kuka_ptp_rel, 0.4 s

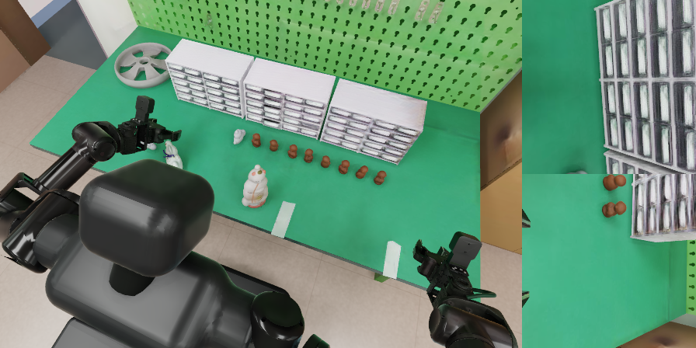R joints 131 -72 -92 -108 -90 1 1, 395 -562 194, 76 2 -64, 3 -100 0, 53. L joints 6 53 2 -112 65 45 17, 512 373 154, 79 -8 -60, -9 -100 2, 106. Camera -16 -218 1040, 46 20 -87, 39 -92 0

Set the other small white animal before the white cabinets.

R: GRIP(53.6)
L: PTP_REL {A1 17.60, A2 1.91, A3 9.54, A4 7.65, A5 -7.84, A6 -13.63, A7 -15.29}
